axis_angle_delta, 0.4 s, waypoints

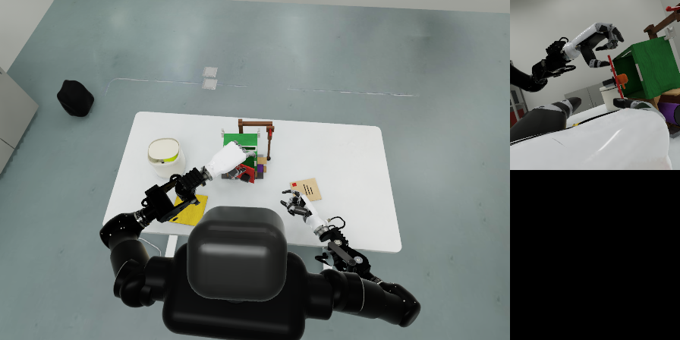R 340 -128 93, 29 89 34, 93 -18 -31, 38, tips -25 132 202, -32 185 214, -39 127 163, -60 130 156, -82 134 150. L 435 2 170, 16 -63 -76, 57 -57 59, 55, tips 28 106 189, 28 194 198, 37 127 148, 58 132 141, 79 136 135. Camera -81 -48 1099, 47 2 -88, 4 -100 -1

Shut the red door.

right rotation: -0.62 -0.22 0.76 0.1; gripper: 4.3; thumb: 0.0 0.1 0.0; index: 0.0 0.0 0.0; ring: 0.0 0.0 0.0
left position: 1.4 -0.8 0.1; rotation: -0.94 0.00 -0.33 0.4; gripper: 5.9; thumb: 0.0 0.0 0.0; index: 0.0 0.0 0.0
